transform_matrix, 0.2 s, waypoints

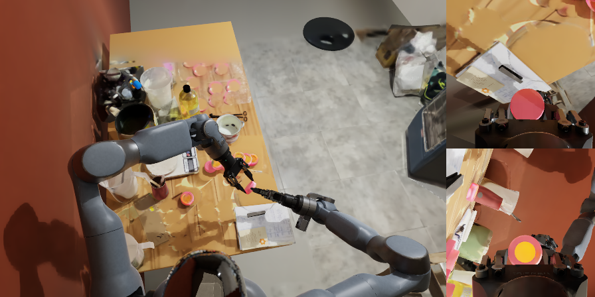R 426 -109 137, 17 96 22, -41 -14 90, 53. L 433 -96 146, -33 -59 -73, 87 -50 2, 53. Camera 16 -27 1146, 49 3 -87, 7 -100 1
right matrix: -0.898 -0.407 0.168 0.426 0.242 -0.138 0.960 -0.109 -0.368 0.903 0.222 0.137; gripper: 0.053
left matrix: 0.378 0.866 -0.328 0.433 0.631 -0.500 -0.594 -0.096 -0.678 0.017 -0.735 0.146; gripper: 0.053

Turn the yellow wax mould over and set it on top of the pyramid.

right matrix: -0.898 -0.407 0.169 0.426 0.243 -0.136 0.960 -0.109 -0.368 0.903 0.221 0.137; gripper: 0.041
left gripper: 0.045
